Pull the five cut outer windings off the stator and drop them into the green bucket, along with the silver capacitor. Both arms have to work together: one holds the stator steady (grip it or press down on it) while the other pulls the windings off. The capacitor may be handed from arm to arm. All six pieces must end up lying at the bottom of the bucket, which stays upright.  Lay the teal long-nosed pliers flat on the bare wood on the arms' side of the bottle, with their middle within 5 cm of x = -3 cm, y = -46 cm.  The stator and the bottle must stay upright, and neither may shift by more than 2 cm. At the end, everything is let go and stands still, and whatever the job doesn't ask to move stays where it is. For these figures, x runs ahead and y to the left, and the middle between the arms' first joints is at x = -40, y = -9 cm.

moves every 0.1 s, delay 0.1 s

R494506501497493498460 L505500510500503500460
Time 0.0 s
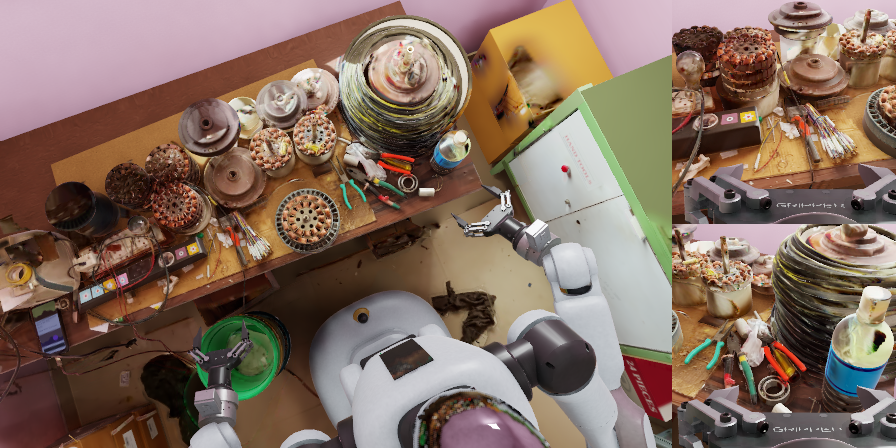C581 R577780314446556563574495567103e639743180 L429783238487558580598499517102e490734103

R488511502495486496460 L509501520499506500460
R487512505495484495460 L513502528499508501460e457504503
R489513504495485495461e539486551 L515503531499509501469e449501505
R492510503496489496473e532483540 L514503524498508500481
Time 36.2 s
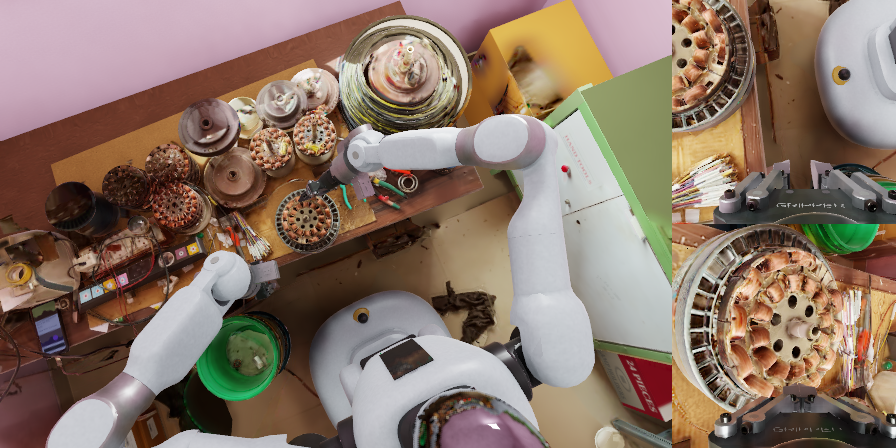C581 R472811316439576476433435465000e579689316 L458804263520598503524498403020e401688193

R504506500 L511494518501498499500e504488520
R504506500 L516497523501498498500
R504506500 L519496526501498498500
R504506500 L518499528501497498500
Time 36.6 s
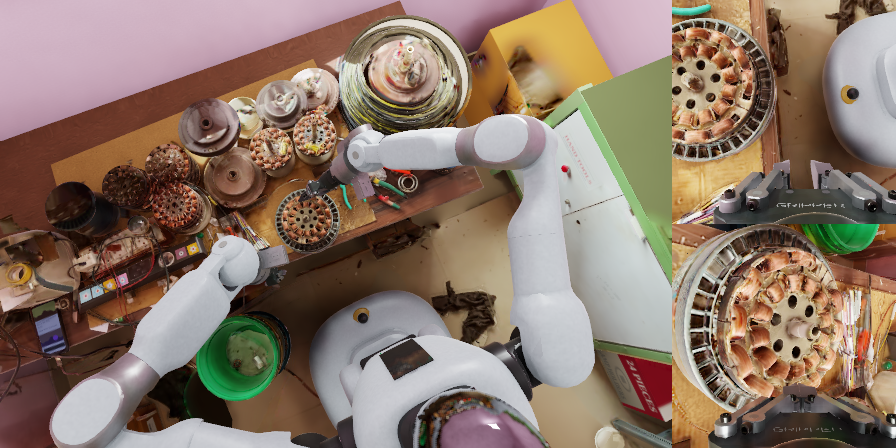C581 R472811316439576476433435465000e579689316 L465801271523597505526499403020e403685202

R504506500 L520502529502498498500e510496531
R504506500 L519503528502498498500e512493532
R504506500 L518508524
R504506500 L516513521500498499500
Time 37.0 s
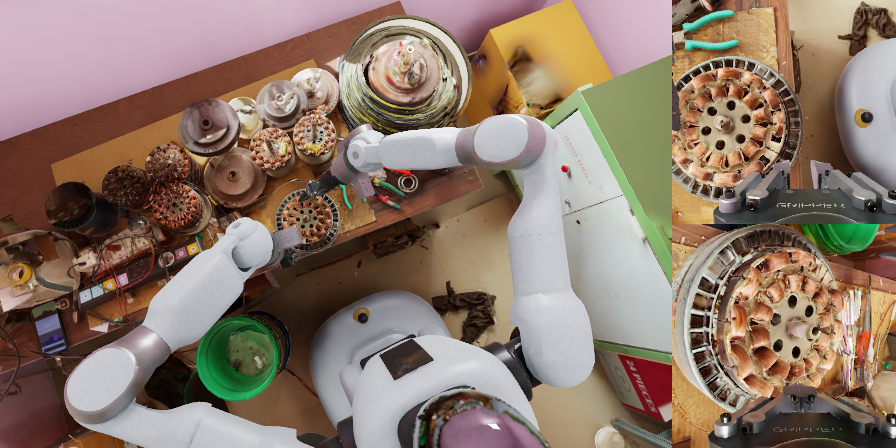C581 R472811316439576476433435465000e579689316 L474801282527596508528500404020e407684214

R504506500 L516513517
R504506500 L510509514501498500500e511495520
R504506500 L507510508e510491517
R504506500 L501513503
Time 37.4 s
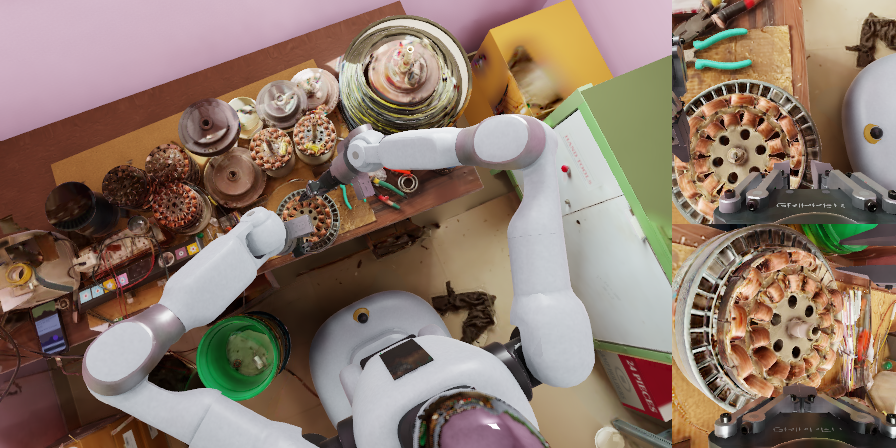C581 R472811316439576476433435465000e579689316 L481805289528596509530501405020e411686223

R504506500 L501513500
R504506500 L502511500
R504506500 L502509500e509491512
R504506500 L502508500e510487514
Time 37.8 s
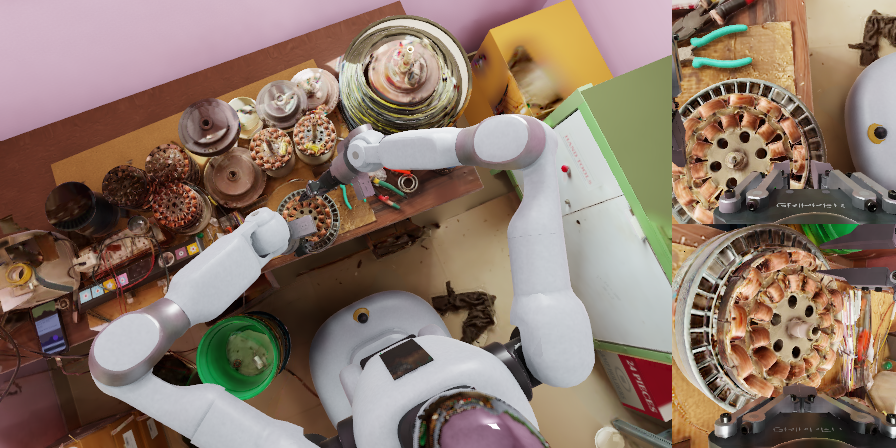C581 R472811316439576476433435465000e579689316 L482809289528596509530501405020e413686226

R504506500 L499507501
R504506500 L500507501
R504506500 L501507501
R504506500 L501505500e508492509
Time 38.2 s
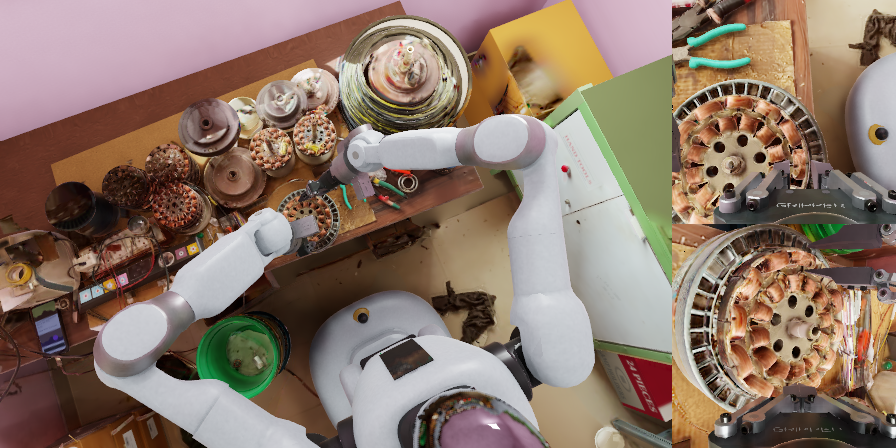C581 R472811316439576476433435465000e579689316 L483812290528596509530501405020e415683229

R504506500 L500503500e507490508
R504506500 L497501501
R504506500 L498502500
R504506500
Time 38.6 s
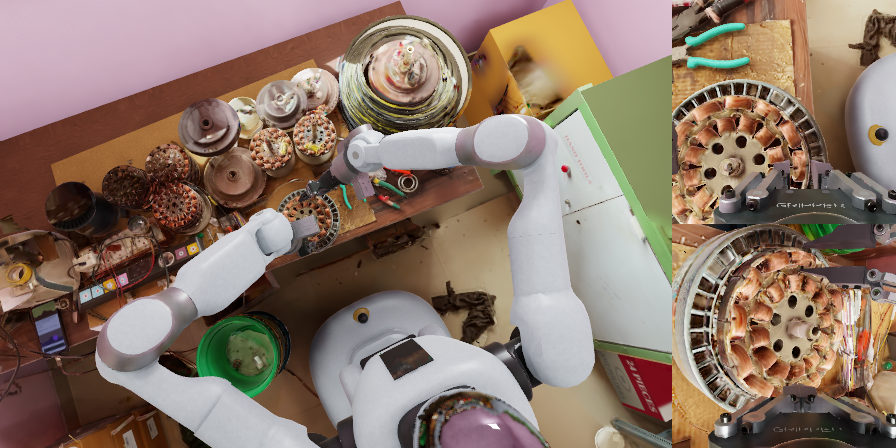C581 R472811316439576476433435465000e579689316 L483812290528596509530501405020e417681231

R504506500
R504506500
R504506500
R504506500
R504506500 L500500500499500500480
R504506500 L500500500499500500480
R504506500 L500500499500500500489
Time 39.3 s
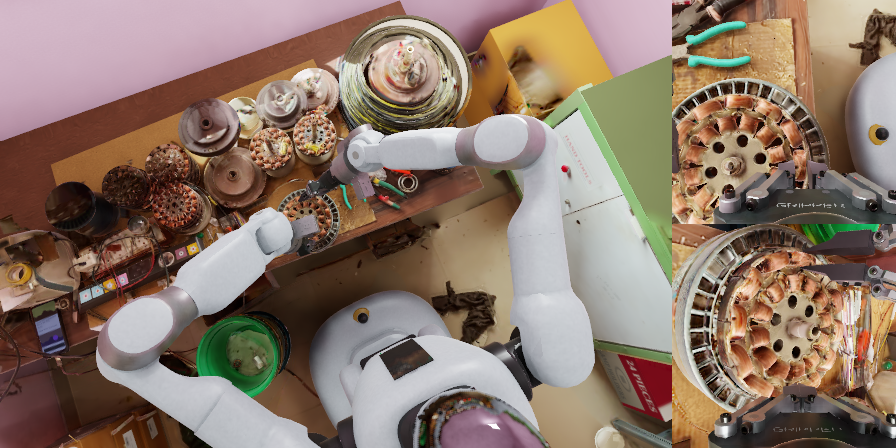C581 R472811316439576476433435465000e579689316 L483813290527596509530500405012e417681232

R504506500 L500500499500500500489
R504506500 L500500499500500500489
R504506500 L500490499
R504506500 L500481499
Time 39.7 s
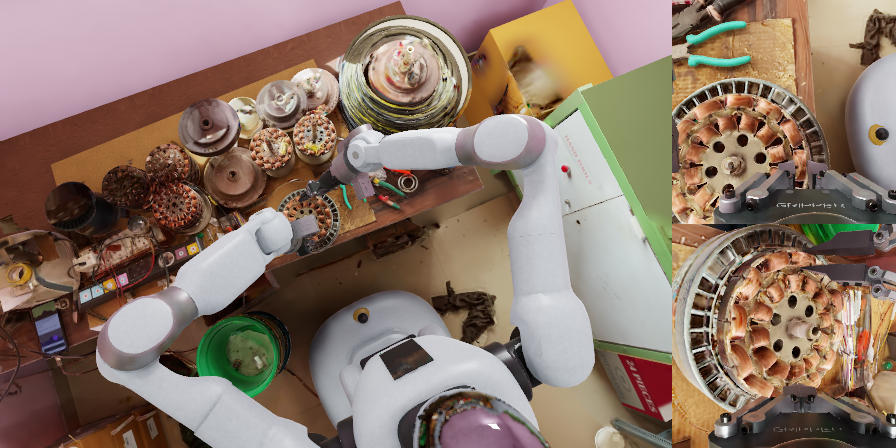C581 R472811316439576476433435465000e579689316 L483812290527596509531500405012e417680231

R504506500 L492472493499501499490
R504506500 L486468486499503499490e496468481
R504506500 L486472478498506498490e497468480
R504506500 L492478470496508497490
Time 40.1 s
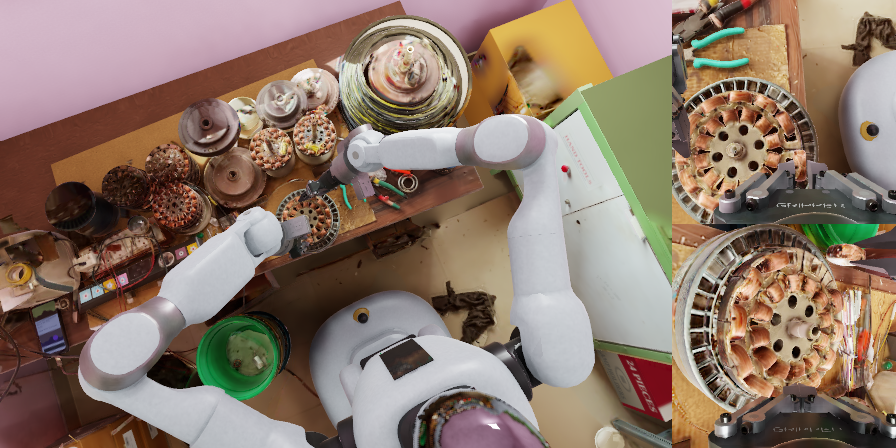C581 R472811316439576476433435465000e579689316 L479801286529595507527499404012e415672226

R504506500 L496490480497504498490
R504506500 L500497494
R504506500
R504506500
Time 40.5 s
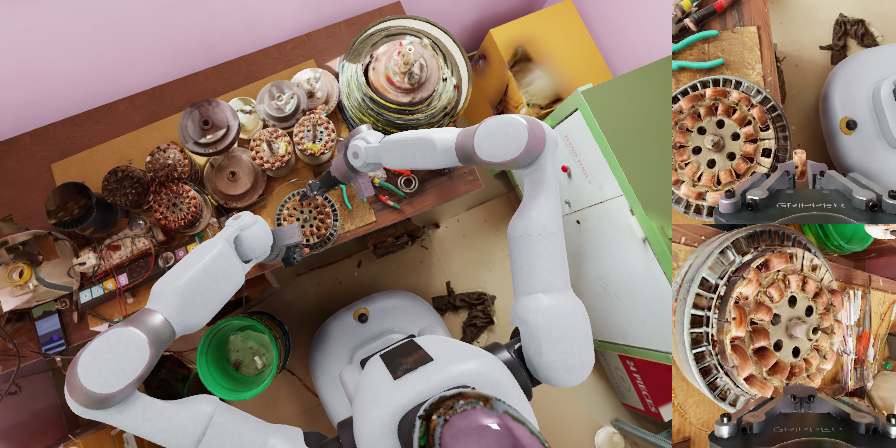C581 R472811316439576476433435465000e579689316 L477797280532595503522495403012e414668221

R504506500
R504506500
R504506500
R504506500
R504506500 L489509496500498501490e497503496
R504506500 L462534482499493505490e490512487
R504506500 L428564457497487509490e481523475
R504506500 L407585423494483513490e477530464
R504506500 L403590393492482515490e477533456
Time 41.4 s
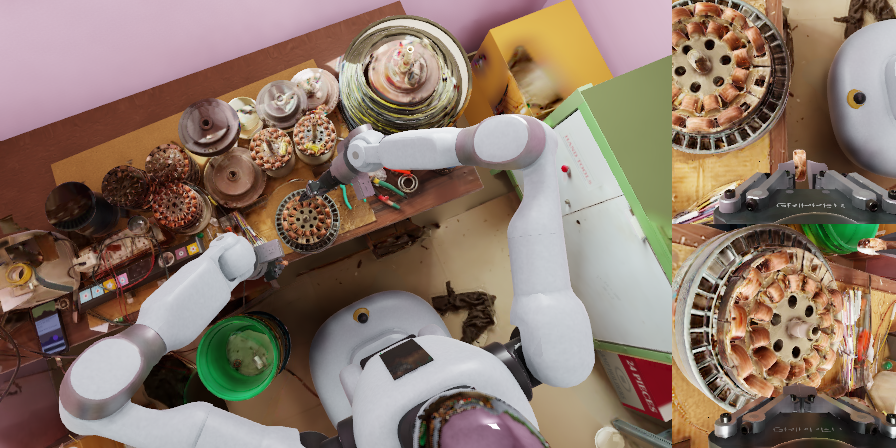C581 R472811316439576476433435465000e579689316 L457815269522597505535497406012e409673214

R504506500 L446553426494490509490e488520473
R504506500 L456545416493492508490e490518473
R504506500 L448547399494492511490e490520464
R504506500 L466536409491493507490e493516474
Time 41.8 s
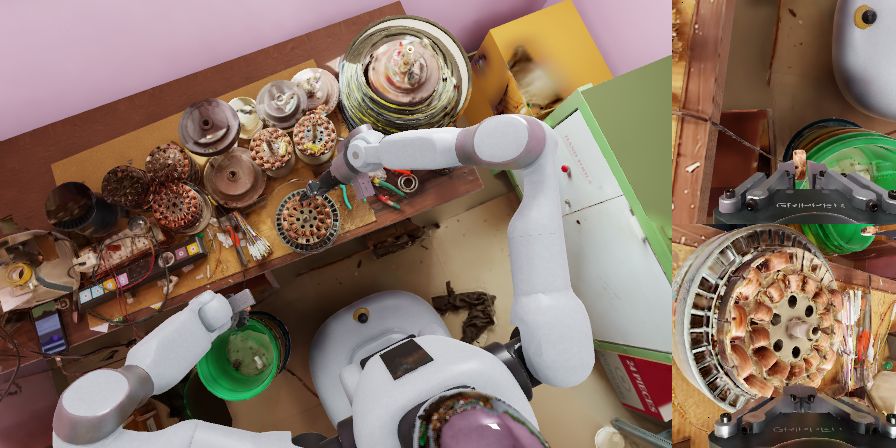C581 R472811316439576476433435465000e579689316 L430840233506600500550497414012e403682201

R504506500 L480520435494496505490e496510481
R504506500 L482514458498498505490e497507484
R504506500 L491510461496498503490e498506490
R504506500 L496501495
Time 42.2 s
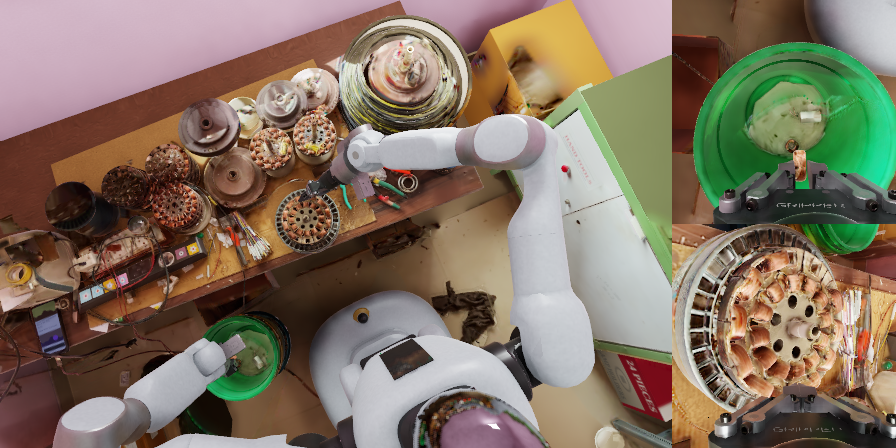C581 R472811316439576476433435465000e579689316 L421849205500600491556493418012e401687191

R504506500 L498499503
R504506500 L498500502
R504506500 L497500502
R504506500 L497500502
R504506500 L498500501
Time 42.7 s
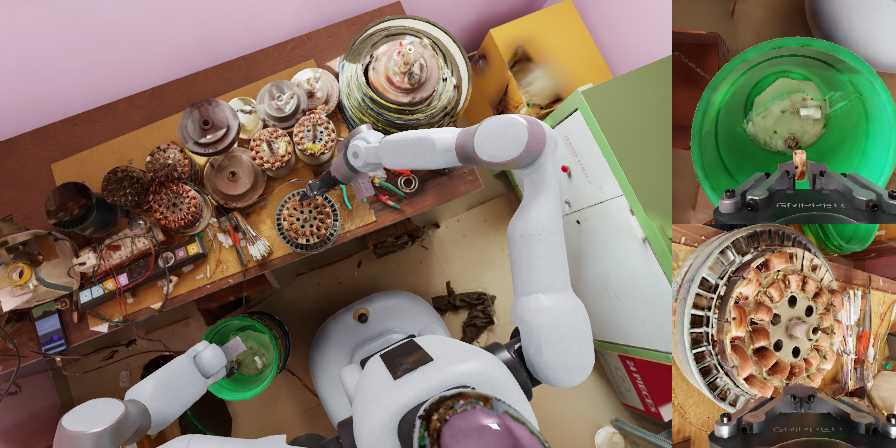C581 R472811316439576476433435465000e579689316 L421849205499600491556493418012e400688191

R504506500
R504506500
R504506500
R504506500 L499500500500500500514
R504506500 L500500500500500500508
R504506500 L500500500500500500505
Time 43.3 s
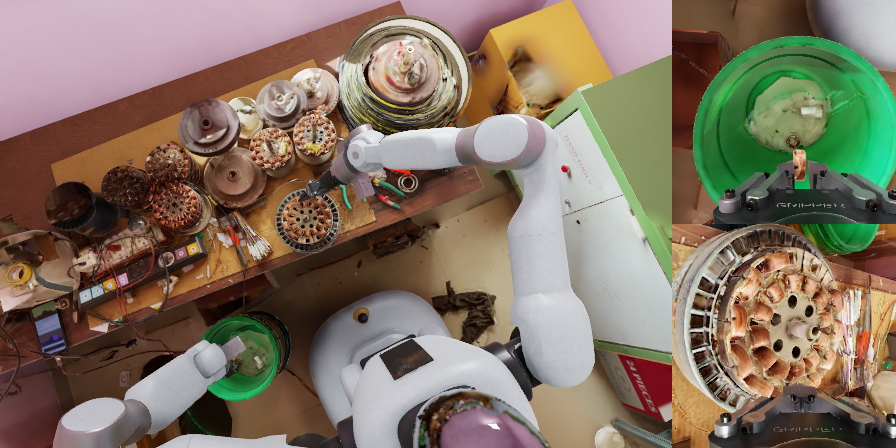C581 R472811316439576476433435465000e579689316 L421849205499600491556494417017e400688191

R504506500
R504506500
R504506500
R504506500 L507493510501499499500
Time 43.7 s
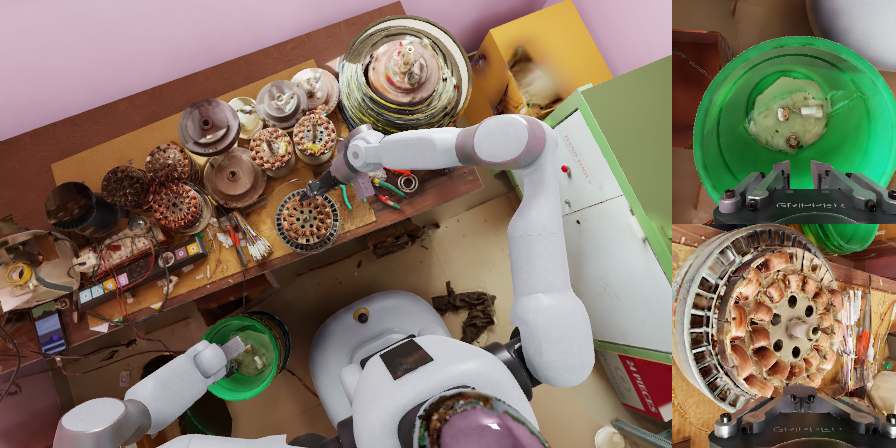C581 R472811316439576476433435465000e579689316 L421849205499600491556494417020e400687191

R504506500 L514486519502498498500
R504506500 L526476532504497496500
R504506500 L532471537504497496500
R504506500 L535469541505497496500e504481512
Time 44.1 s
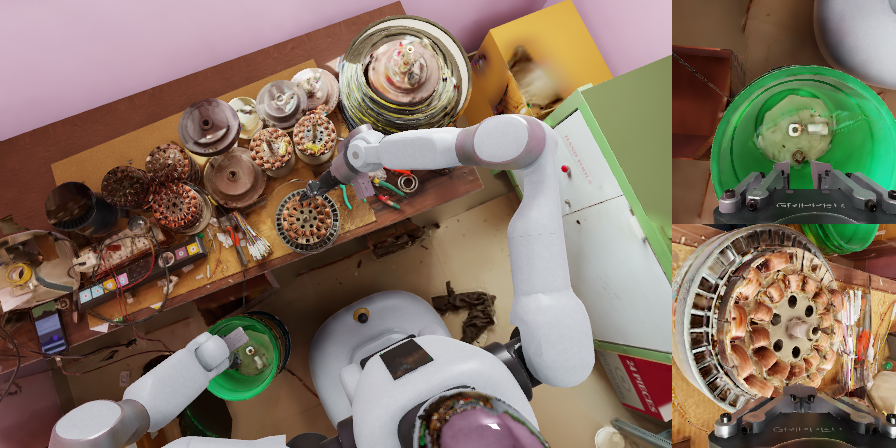C581 R472811316439576476433435465000e579689316 L427842214501600495559495419020e401684191

R504506500 L535469540505497495500e505480517
R504506500 L533469539504498495500
R504506500 L534470539504498496500
R504506500 L533469540505498496500
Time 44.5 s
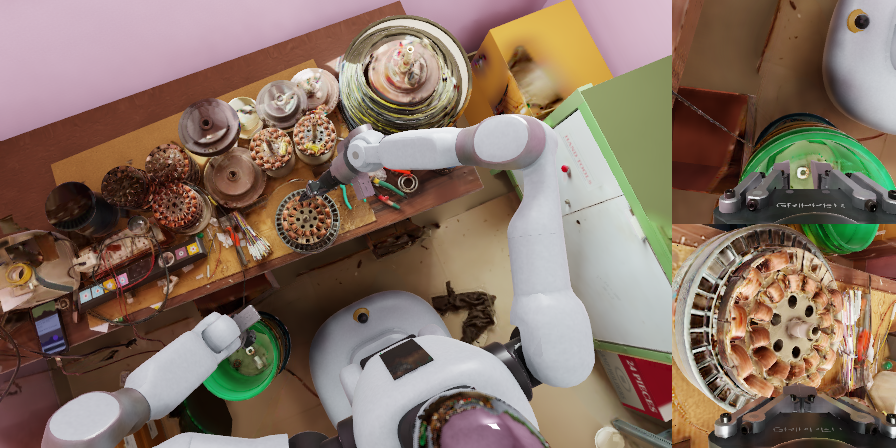C581 R472811316439576476433435465000e579689316 L440830231507600501562496422020e403677195

R504506500 L533469539505497496500e509480520
R504506500 L532469540505497496500e512476527
R504506500 L533469541505498496500
R504506500 L533470539505497496500
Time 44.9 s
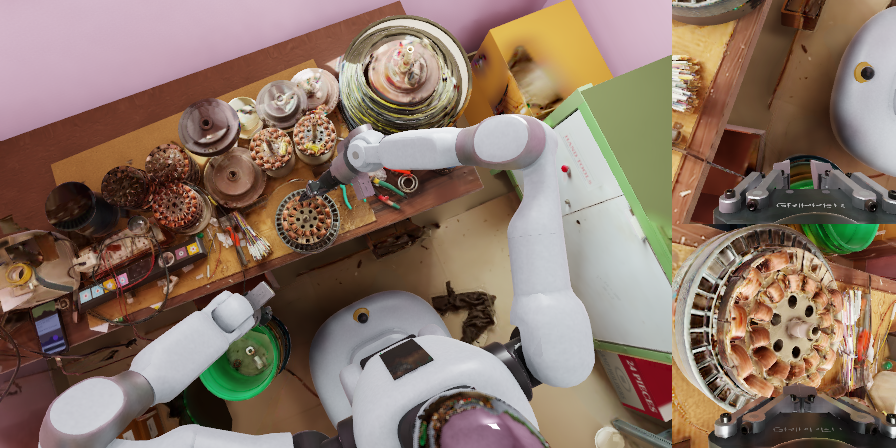C581 R472811316439576476433435465000e579689316 L453817248512599508566498425020e406669202

R504506500 L532469540505498496500e514479523
R504506500 L531470539504498496500e519474528
R504506500 L529471541505498497500
R504506500 L526481536505497497500
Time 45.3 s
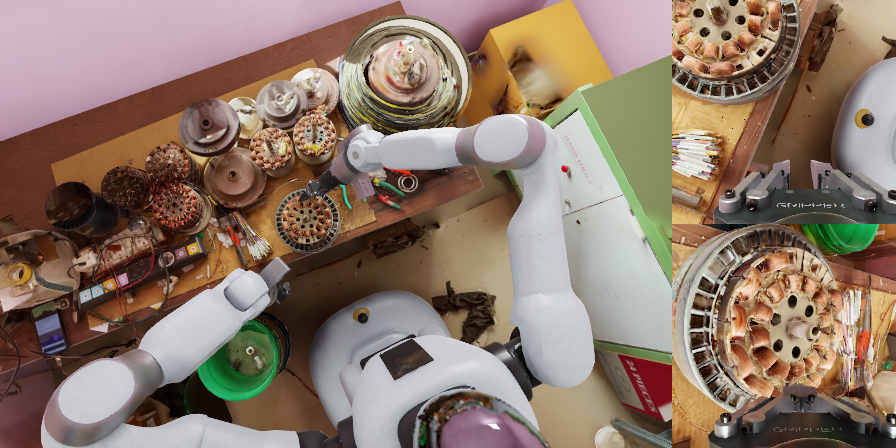C581 R472811316439576476433435465000e579689316 L466805263517597515569498428020e411662211

R504506500 L522489532504498498500e517489526
R504506500 L520494526502498498500e520487529
R504506500 L518497529503498498500
R504506500 L520501531504498498500
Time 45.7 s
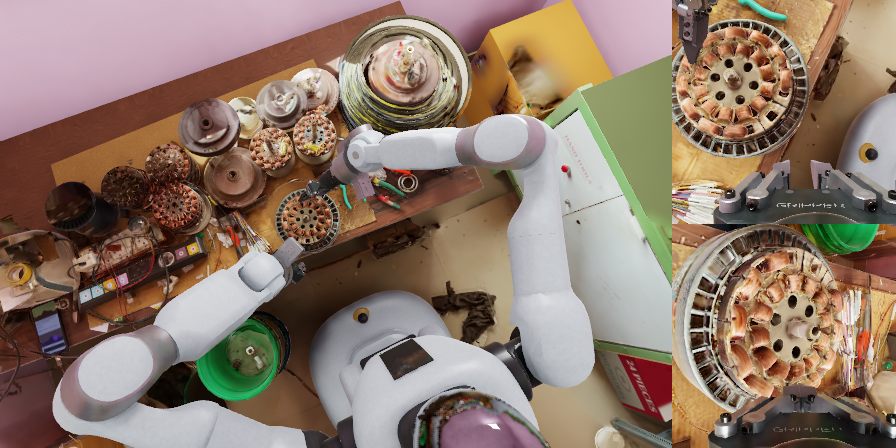C581 R472811316439576476433435465000e579689316 L475801276520596520572499430020e417659221

R504506500 L521502530503498498500e515502525
R504506500 L521506528503498497500e517504527
R504506500 L517510526503499498500
R504506500 L514511520
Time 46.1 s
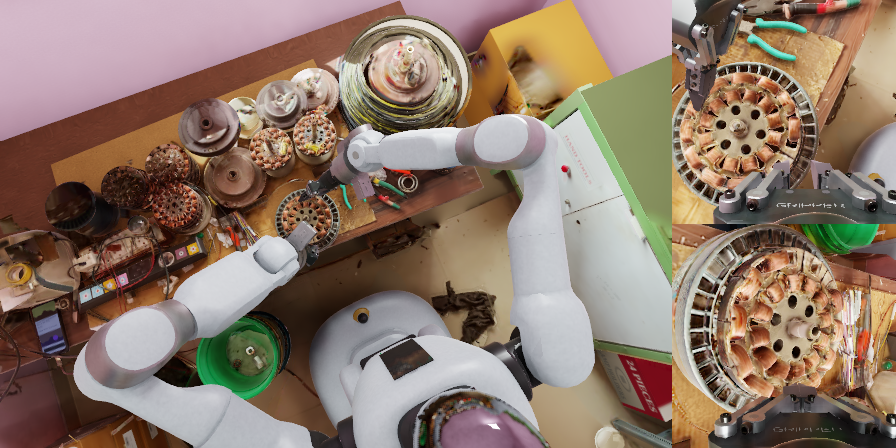C581 R472811316439576476433435465000e579689316 L484803287522595524573500432020e423661230

R504506500 L512507518502499499500
R504506500 L507509512
R504506500 L505511506
R504506500 L503510505
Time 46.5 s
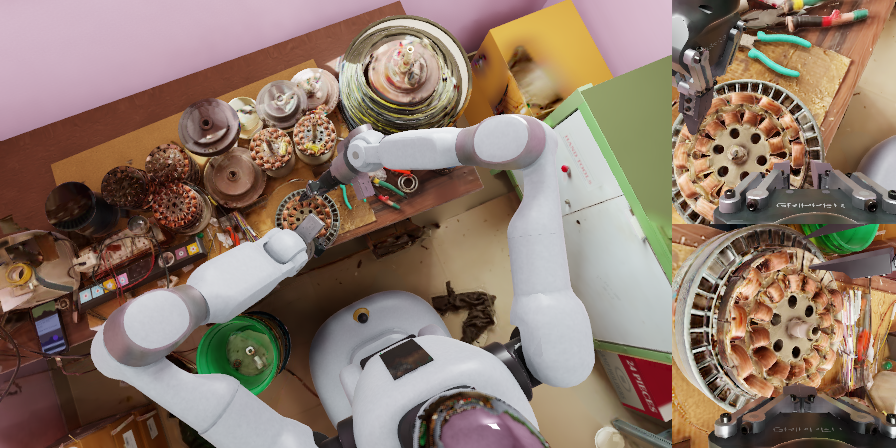C581 R472811316439576476433435465000e579689316 L488807292523594525574501432020e426665236

R504506500 L503508505
R504506500 L502506504e505503507
R504506500 L503505504e505502506
R504506500 L501506503
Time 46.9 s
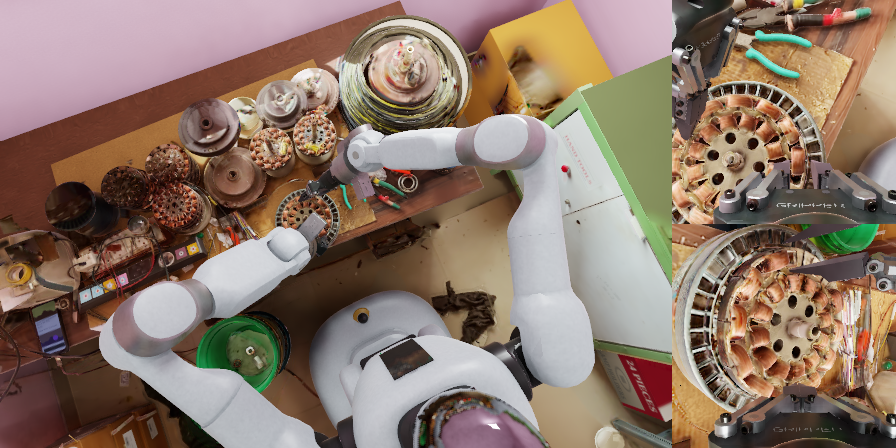C581 R472811316439576476433435465000e579689316 L489810293523594526573501432020e427667239

R504506500 L501506502
R504506500 L501506502
R504506500 L501504502
R504506500 L500502502
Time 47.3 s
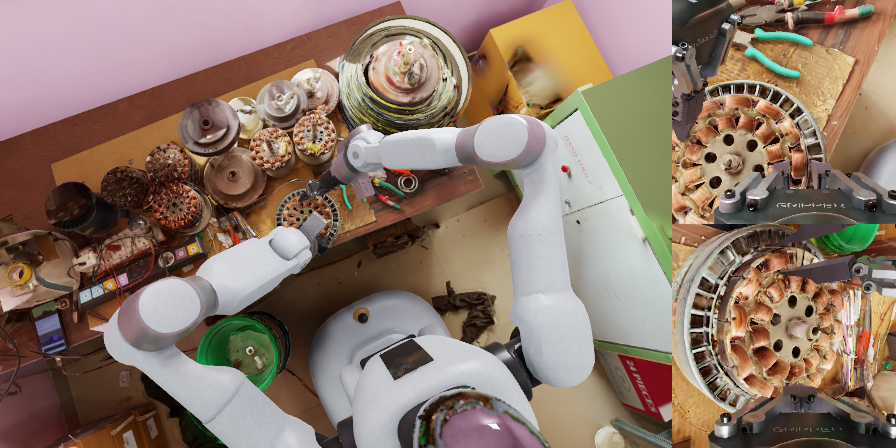C581 R472811316439576476433435465000e579689316 L489812294523594525574500432020e428669240

R504506500 L500500502
R504506500
R504506500
R504506500
R504506500
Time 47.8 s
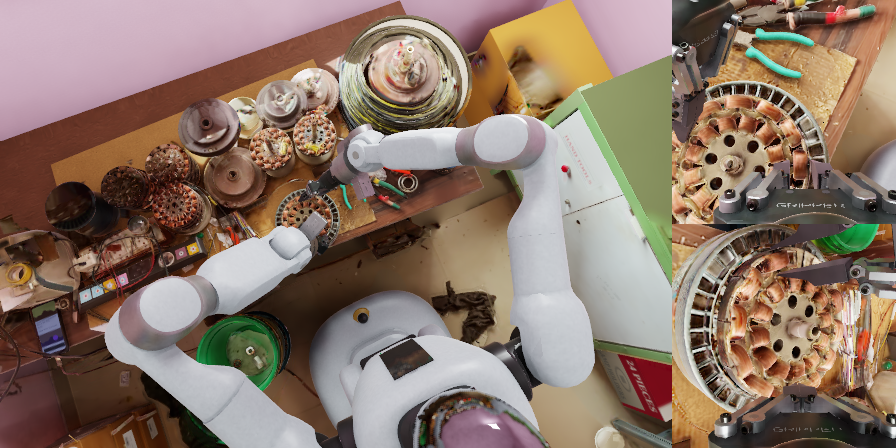C581 R472811316439576476433435465000e579689316 L489812294523594526574501432020e428669240

R504506500
R504506500
R504506500 L500500500500499500480
R504506500 L500500500500499500480
R504506500 L501500499500500500489
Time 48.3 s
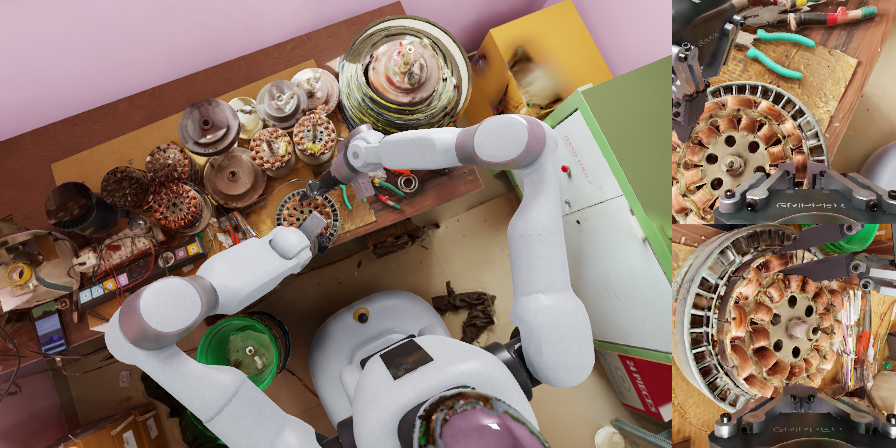C581 R472811316439576476433435465000e579689316 L489812295523594526574501433012e428669240

R504506500 L500500499500500500489
R504506500 L500500499500500500489
R504506500 L500491499
R504506500 L500483499
R504506500 L496474493
R504506500 L492471484499501500490
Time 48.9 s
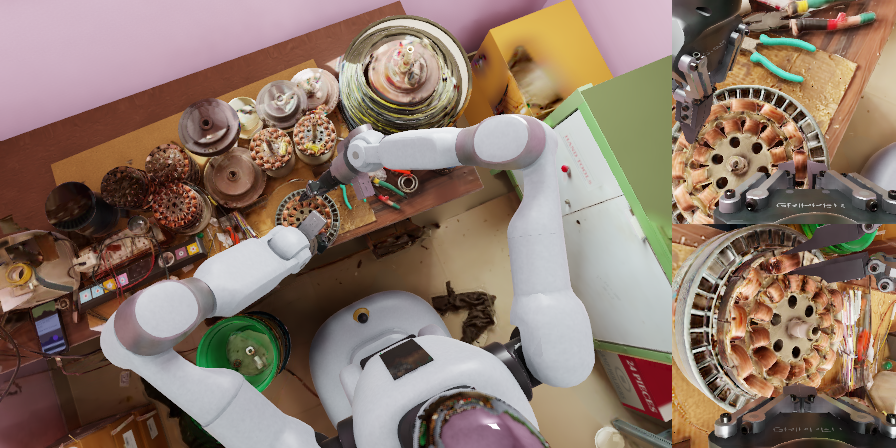C581 R472811316439576476433435465000e579689316 L489808294523594527574501433012e427665238

R504506500 L492471469496502501490
R504506500 L493473457495504502490
R504506500 L497477459495504501490
R504506500 L497481465495503501490e506471482
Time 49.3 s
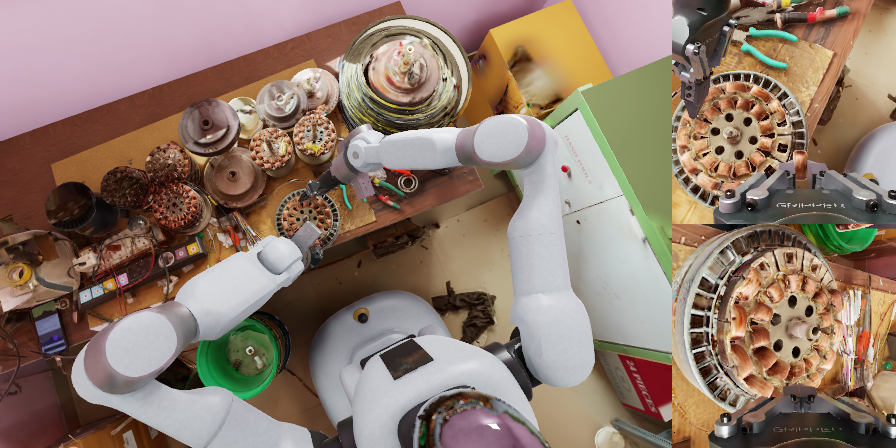C581 R472811316439576476433435465000e579689316 L486796283522595522572499431012e424655228

R504506500 L498490481498502501490e509479493
R504506500 L499497493
R504506500 L500500497
R504506500
